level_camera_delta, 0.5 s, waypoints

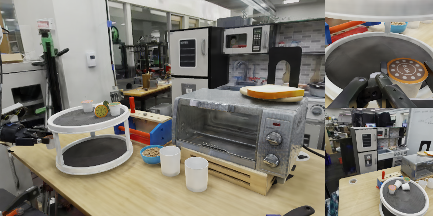R -459 326 786, 98 20 1, 1 -1 -100, 50. Camera 433, -2 28 96, 100 5 0

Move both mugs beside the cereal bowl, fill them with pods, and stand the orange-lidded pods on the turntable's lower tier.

R600534494501518499481
